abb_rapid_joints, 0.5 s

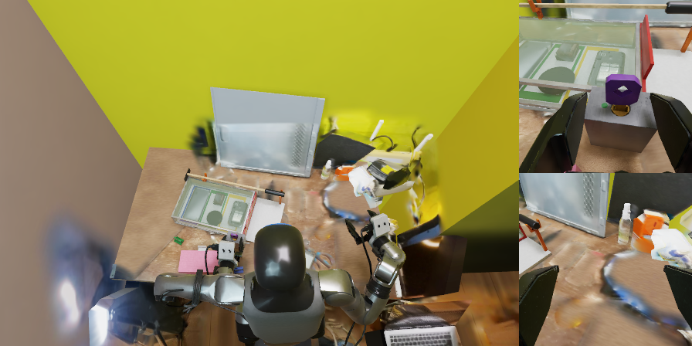R joints 4 -26 -55 -34 25 52 61, 232 -273 191, 88 37 -30, 37 -93 -4, 82. L joints -22 82 -89 -38 -36 -34 69, 207 150 93, 93 -14 -33, -15 -99 0, 51. Camera -143 41 1156, 50 1 -87, -3 -100 -2
T_ROB_R: MoveAbsJ [3.8,-26.2,-55.4,-33.9,24.6,51.7,61.5], vmax, fine, tool0;
T_ROB_R: g_MoveTo 81.8;
T_ROB_L: MoveAbsJ [-22.3,82.0,-89.1,-37.8,-35.6,-34.3,68.5], vmax, fine, tool0;
T_ROB_L: g_MoveTo 51.4;

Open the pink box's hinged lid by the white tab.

T_ROB_L: MoveAbsJ [-21.8,82.2,-89.2,-38.3,-35.2,-34.4,68.1], vmax, fine, tool0;
T_ROB_L: g_MoveTo 52.2;
